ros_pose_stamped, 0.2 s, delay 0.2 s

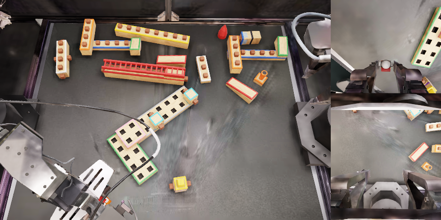R -4 -278 287, -1 31 -95, 100 2 -1, 54. L -193 157 79, 0 -11 -99, 80 -59 6, 28. Camera -254 2 729, 41 0 -91, 1 -100 0
right_pose: {position: {x: -0.0038, y: -0.2779, z: 0.2872}, orientation: {x: -0.693, y: -0.704, z: -0.105, w: 0.113}}
right_gripper: {position: 0.0540}
left_pose: {position: {x: -0.1926, y: 0.1569, z: 0.0788}, orientation: {x: 0.892, y: 0.449, z: -0.026, w: 0.048}}
left_gripper: {position: 0.0282}

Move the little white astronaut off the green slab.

right_pose: {position: {x: -0.0037, y: -0.2779, z: 0.2874}, orientation: {x: -0.693, y: -0.704, z: -0.105, w: 0.113}}
right_gripper: {position: 0.0535}
left_pose: {position: {x: -0.1889, y: 0.1656, z: 0.0738}, orientation: {x: 0.982, y: 0.151, z: 0.040, w: 0.105}}
left_gripper: {position: 0.0000}
